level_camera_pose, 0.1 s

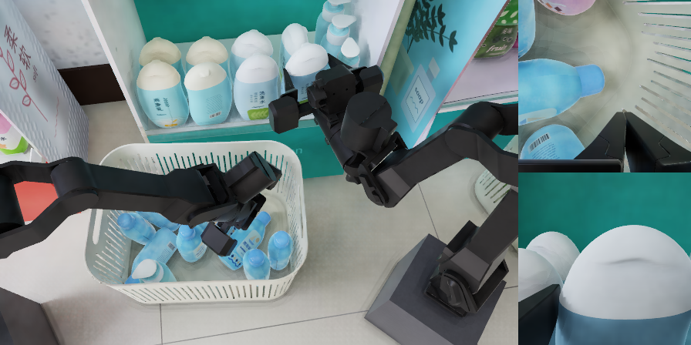R 81 551 481, -36 2 93, 93 -5 36, 70. L -6 769 322, 37 87 33, 54 -49 69, 0. Camera 887, 0 89 46, 100 0 0
R520638370464502593593495536070 L499692330537587533554451569000

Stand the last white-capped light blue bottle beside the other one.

R520642371465502594593494535059 L499693331537587533554451569000
